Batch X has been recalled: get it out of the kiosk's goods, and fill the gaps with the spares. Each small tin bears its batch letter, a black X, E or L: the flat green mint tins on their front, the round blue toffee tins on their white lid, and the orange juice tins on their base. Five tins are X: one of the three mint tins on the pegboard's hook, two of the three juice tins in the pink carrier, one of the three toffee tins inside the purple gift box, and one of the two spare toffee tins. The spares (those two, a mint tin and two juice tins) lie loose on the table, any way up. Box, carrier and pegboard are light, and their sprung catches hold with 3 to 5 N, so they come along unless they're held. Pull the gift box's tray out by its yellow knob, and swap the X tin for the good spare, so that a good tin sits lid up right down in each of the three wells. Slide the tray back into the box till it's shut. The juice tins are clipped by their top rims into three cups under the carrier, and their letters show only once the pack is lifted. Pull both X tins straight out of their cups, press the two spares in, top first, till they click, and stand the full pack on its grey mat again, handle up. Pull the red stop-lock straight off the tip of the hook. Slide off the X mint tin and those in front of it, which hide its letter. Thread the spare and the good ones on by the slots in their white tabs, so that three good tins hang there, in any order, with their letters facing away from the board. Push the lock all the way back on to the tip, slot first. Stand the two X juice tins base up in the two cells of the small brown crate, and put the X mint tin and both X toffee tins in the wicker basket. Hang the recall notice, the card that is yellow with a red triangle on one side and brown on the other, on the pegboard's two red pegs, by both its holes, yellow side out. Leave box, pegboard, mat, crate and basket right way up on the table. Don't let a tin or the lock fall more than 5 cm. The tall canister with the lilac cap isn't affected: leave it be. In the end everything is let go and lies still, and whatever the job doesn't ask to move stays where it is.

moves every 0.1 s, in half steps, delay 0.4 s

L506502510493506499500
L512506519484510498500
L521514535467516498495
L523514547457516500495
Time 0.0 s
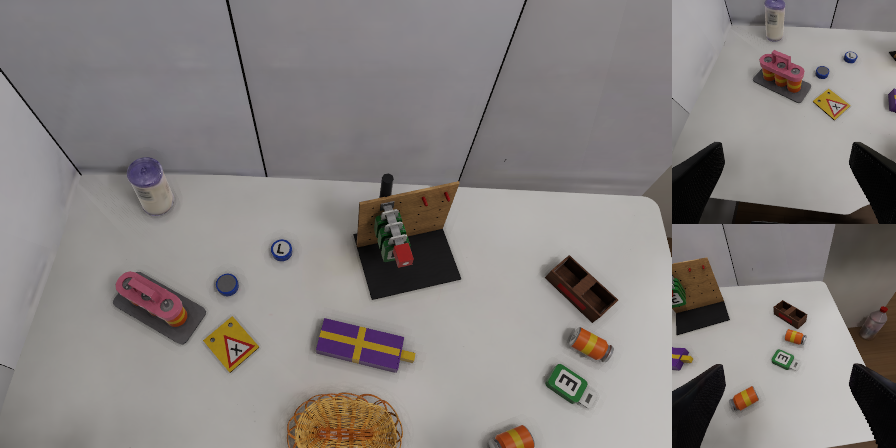C562 R585664252517550585598499481100 L418678262497561579600501503100

L528518564449516501490
L533522575445516503492
L539530592446514505487
L543536606448510504490
L547542621458508504486
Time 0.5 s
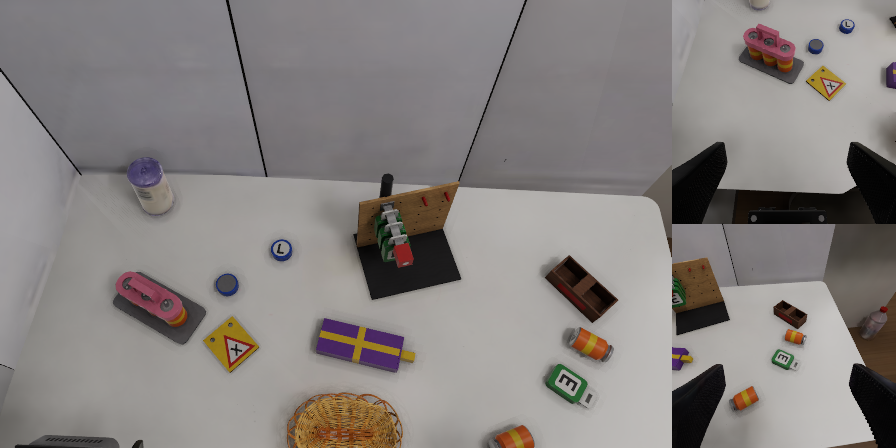C562 R585664252517550585598499481100 L420681265502575567600501496096

L549546631467506505490
L551548637479504502487
L550552639486500502491
L550552639496498500495
L550554639
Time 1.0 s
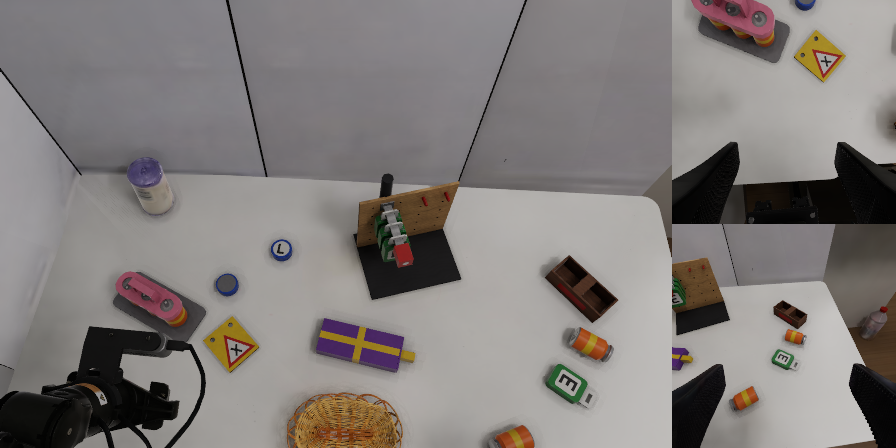C562 R585664252517550585598499481100 L428689285503596528599501486074

L547558636
L544562635506496498500
L534560622506494498500
L527556610507494497500
L520548582506496498500
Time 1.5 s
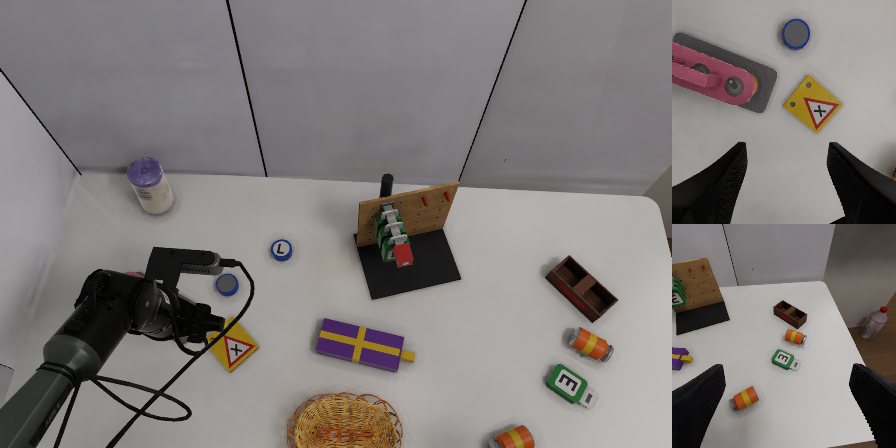C562 R585664252517550585598499481100 L437701312502599517599500485063

L515542563506496498500
L509540539
L505538524
L502524516
L502512510
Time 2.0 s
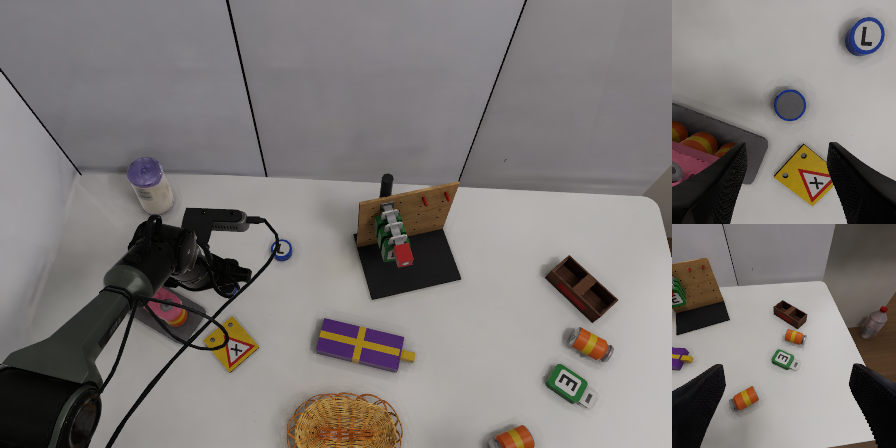C562 R585664252517550585598499481100 L442713333503598519599500487063

L500506506
L500504506
L502504504
L502504504
L502502504
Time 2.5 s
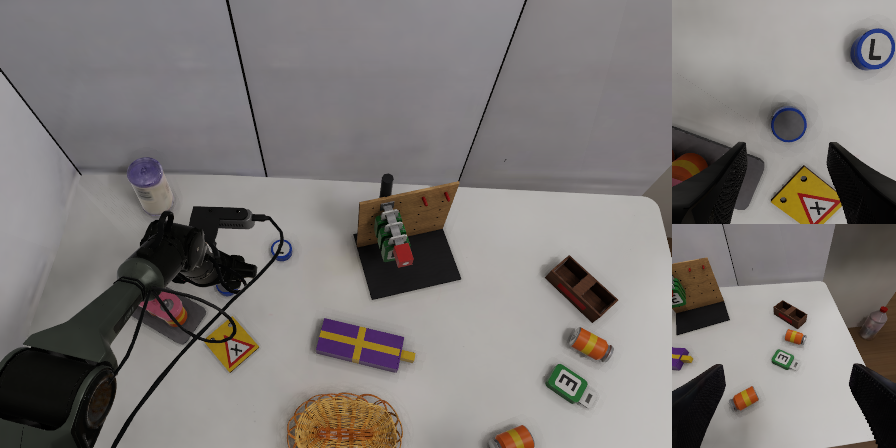C562 R585664252517550585598499481100 L443719337503598520599499488063

hold
hold
hold
L505518502
L510536504500502500500
L513554506
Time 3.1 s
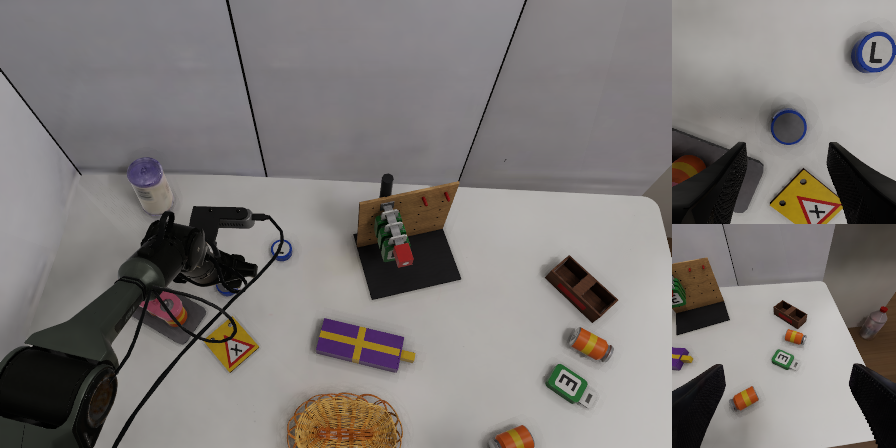C562 R585664252517550585598499481100 L443719337503598520599499489063

L517564504500504500500
L516558502
L514550503
L504530500
L499516498499500503500
L499504498501500502460
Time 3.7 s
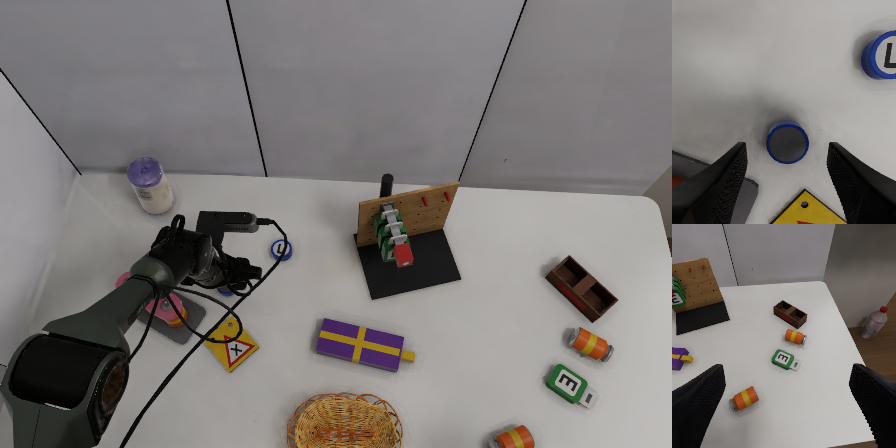C562 R585664252517550585598499481100 L445727339503598521599499489063

L499502498500500500460
L501502497500500500460
L502502495498502501462
L502502495498502501462
L502502495498502501462
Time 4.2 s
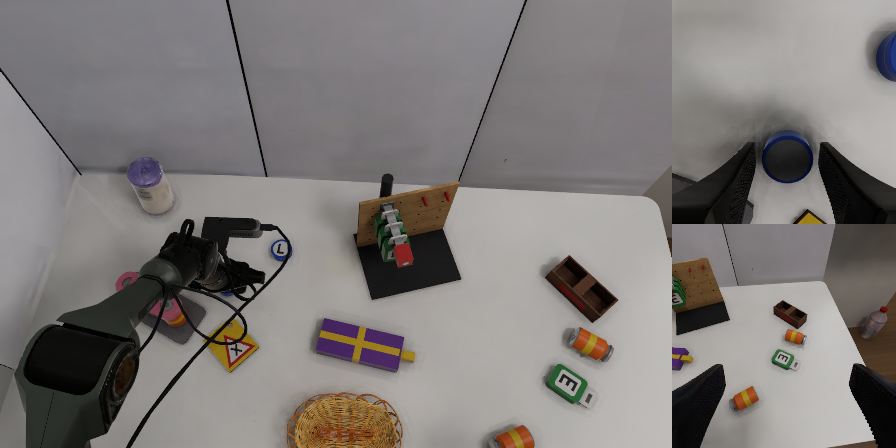C562 R585664252517550585598499481100 L445732340503598521599500489044

L502502495
L502502495
L502502495
L502502495
L500502496
L500502496
L500502496
L500500496
L500502496
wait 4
L502472499
L503444503502500499490
L509424501504504498490
L513414506507508497490
L527422487507516497490
